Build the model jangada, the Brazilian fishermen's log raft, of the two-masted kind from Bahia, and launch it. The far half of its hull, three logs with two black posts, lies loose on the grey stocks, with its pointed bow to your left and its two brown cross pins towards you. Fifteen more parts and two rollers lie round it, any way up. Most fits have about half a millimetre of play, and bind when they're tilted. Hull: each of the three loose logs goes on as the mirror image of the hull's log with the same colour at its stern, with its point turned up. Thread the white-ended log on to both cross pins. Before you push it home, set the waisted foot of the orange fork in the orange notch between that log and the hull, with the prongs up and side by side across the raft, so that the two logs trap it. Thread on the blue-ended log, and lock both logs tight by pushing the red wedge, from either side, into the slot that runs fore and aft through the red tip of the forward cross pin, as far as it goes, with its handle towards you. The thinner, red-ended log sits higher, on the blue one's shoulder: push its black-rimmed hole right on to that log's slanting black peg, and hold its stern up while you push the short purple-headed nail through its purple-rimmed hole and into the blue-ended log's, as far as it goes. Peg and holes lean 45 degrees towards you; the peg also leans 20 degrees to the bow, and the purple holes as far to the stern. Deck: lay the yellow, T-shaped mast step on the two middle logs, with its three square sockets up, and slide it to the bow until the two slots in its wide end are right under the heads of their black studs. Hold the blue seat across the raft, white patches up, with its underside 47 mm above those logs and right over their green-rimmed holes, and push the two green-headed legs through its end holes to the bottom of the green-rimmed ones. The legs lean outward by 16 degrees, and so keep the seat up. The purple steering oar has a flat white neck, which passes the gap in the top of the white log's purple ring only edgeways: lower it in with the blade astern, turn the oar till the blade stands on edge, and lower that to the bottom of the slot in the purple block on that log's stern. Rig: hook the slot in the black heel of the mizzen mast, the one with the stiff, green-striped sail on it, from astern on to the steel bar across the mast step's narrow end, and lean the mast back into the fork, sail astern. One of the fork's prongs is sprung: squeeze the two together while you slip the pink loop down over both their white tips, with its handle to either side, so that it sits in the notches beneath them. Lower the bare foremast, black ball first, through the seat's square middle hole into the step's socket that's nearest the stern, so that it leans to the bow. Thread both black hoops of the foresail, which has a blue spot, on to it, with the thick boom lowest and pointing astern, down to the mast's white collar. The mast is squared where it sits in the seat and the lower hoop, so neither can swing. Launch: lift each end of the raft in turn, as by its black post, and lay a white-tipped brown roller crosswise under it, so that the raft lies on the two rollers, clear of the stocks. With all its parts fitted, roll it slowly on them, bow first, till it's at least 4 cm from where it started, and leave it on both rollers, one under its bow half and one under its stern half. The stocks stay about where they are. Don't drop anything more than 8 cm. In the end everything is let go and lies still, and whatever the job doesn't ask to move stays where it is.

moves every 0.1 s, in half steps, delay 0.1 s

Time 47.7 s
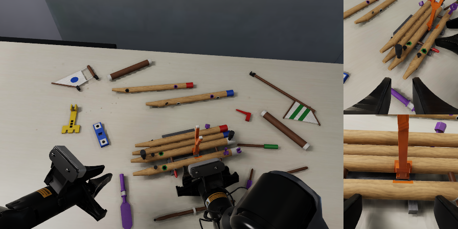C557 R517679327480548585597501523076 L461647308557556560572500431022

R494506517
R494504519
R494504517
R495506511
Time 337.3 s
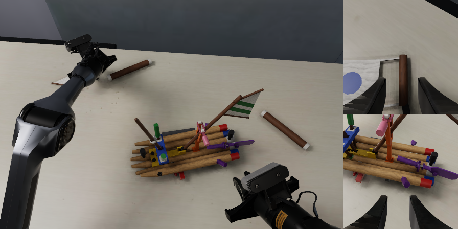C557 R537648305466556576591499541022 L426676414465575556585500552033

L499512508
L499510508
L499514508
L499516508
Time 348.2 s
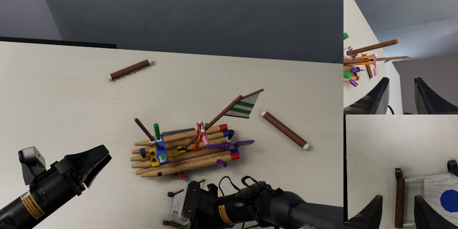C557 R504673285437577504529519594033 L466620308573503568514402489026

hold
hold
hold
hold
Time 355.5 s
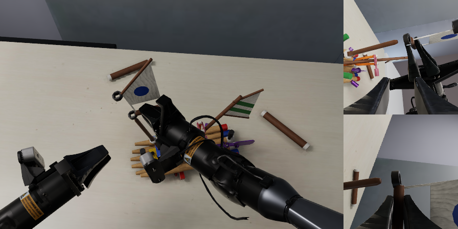C557 R483617330428519567485402513010 L465620307573503568515402488026

R498506498
R498504500
R498504500
R498504498
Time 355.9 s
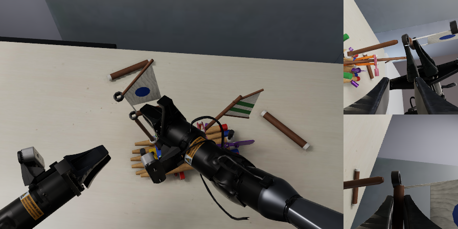C557 R483617330428519567485402513010 L465620307573503568515402488026

R498504498
hold
hold
hold
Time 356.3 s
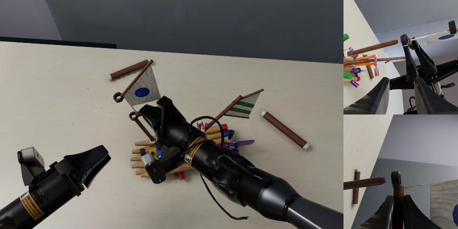C557 R483617330428520567485402513010 L465620307573503568515402488026

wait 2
R500504500498500498490
R500508502
R502510502
R502508502
R504510502
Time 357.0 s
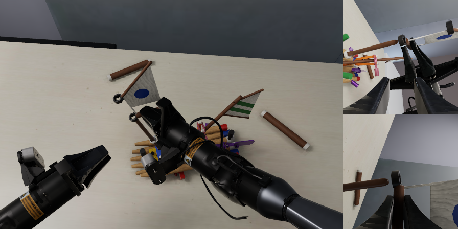C557 R483618330428521566484402513010 L465620307573503568515402488026

R506514503
R506512503
R506512503
R506512503
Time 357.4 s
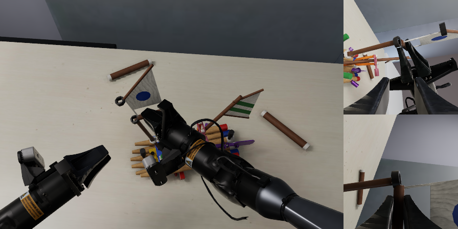C557 R483621330428521566484402514010 L465620307573503568515402488026

R504510504
R504512504
R506514503
R506512503
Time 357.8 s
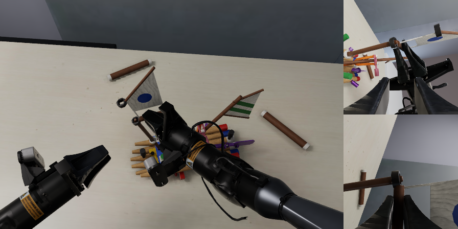C557 R484623330428521566484402514010 L465620307573503568515402488026

R504506502
hold
hold
hold
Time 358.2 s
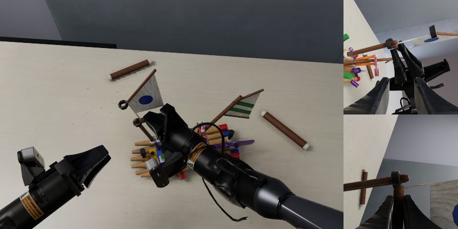C557 R484624330428521566484402514010 L465620307573503568515402488026

R504506502
R504510502
R506516503
R504516504
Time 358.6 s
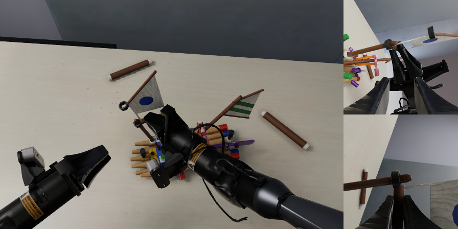C557 R485625330428521566484402513010 L465620307573503568515402488026

R504516502
R504516502
R506516501
R506516503
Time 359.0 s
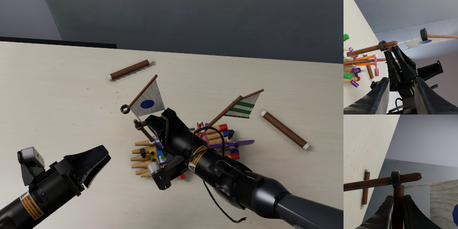C557 R485628330428521566483402513010 L465620307573503568515402488026

R506516503
R506516503
R508516503
R506514503
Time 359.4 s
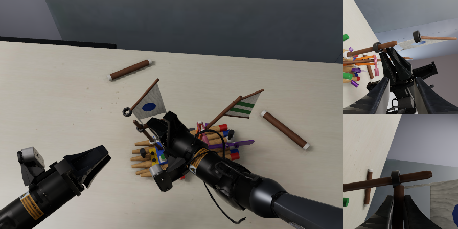C557 R486630330427521566483402513010 L465620307573503568515402488026

R506514503
R506516503
R508516503502502500490
R508514503
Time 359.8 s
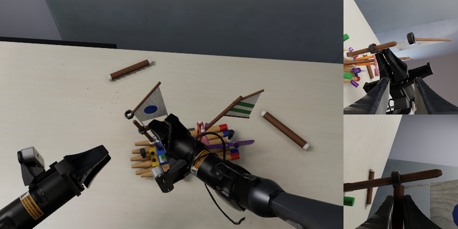C557 R486633330427521566483402513010 L465620307573503568515402488026

R509514505
R509516505
R509518505
R506514503
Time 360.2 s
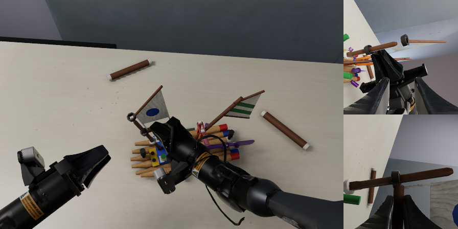C557 R487635330428521566483402512010 L465620307573503568515402488026

R504508504
R504502504
R504502504
R504502502
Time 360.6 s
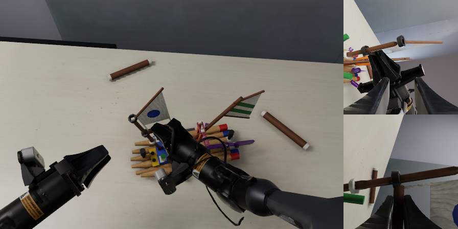C557 R488637330428521566483402512010 L465620307573503568515402488026

hold
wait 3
R502506500502502500507
R502510500506502497500
R502514498
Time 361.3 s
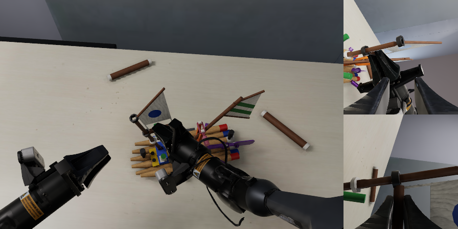C557 R488637331428520567483402512010 L465620307573503568515402488026

R500516496
R497514494
R500518496
R502520496
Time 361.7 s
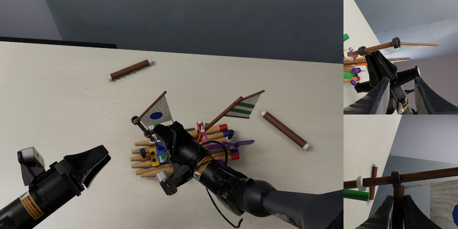C557 R489639331429519568483402510011 L465620307573503568515402488026

R502520498
R502516500
R504518500
R504516500
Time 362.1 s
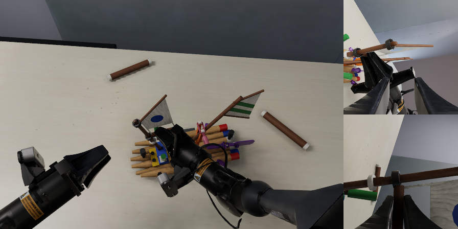C557 R489642331429519568483402510011 L465620307573503568515402488026

R502514500
R502516498
R502514498
R502514498
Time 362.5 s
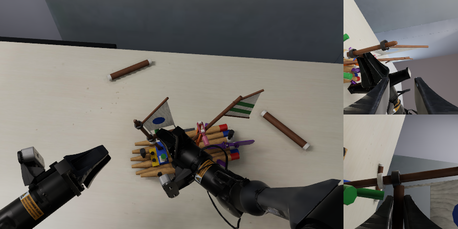C557 R490644331429519568483402510011 L465620307573503568515402488026

R504516500
R502514498
R500510498
R500506498
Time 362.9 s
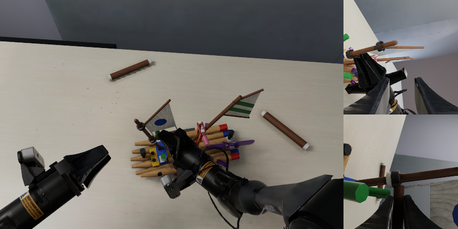C557 R491646331429519568483402510011 L465620307573503568515402488026

R500504496
R500504496
R498504496
R498504496
